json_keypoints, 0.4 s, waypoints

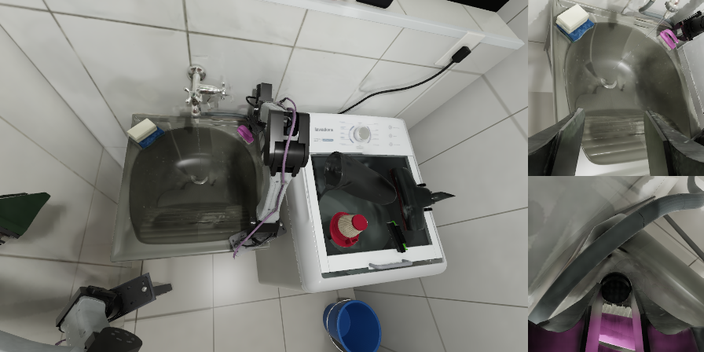R 421 -402 35, 40 -32 -86, -91 -24 -33, 24. L 214 207 330, 76 -60 -25, -46 -77 45, 50. Camera -50 -39 783, 29 -36 -89, -43 -88 22
{"right": {"points": [374.0, -363.3, 137.7, 441.5, -397.0, 41.9, 401.4, -407.4, 27.3]}, "left": {"points": [123.1, 279.4, 359.9, 198.3, 180.6, 345.7, 230.2, 233.9, 314.2]}}

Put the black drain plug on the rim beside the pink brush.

{"right": {"points": [366.9, -360.1, 114.7, 427.1, -393.8, 15.2, 396.3, -401.6, 4.8]}, "left": {"points": [123.2, 279.3, 360.0, 198.1, 180.2, 346.1, 230.5, 234.1, 314.2]}}
